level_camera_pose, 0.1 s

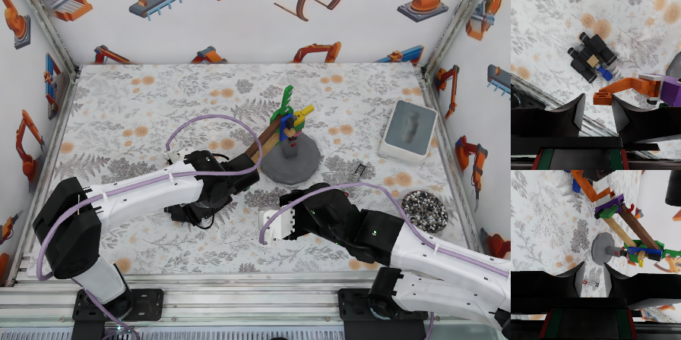R 92 792 374, -58 59 56, -3 -70 71, 39. L -116 847 384, -31 86 40, 79 0 61, 52. Camera 948, 1 87 50, 100 -1 0
R523698344442559556497430571039 L471712346469586540579500561052

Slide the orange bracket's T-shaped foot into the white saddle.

L472710349469584545579496561052
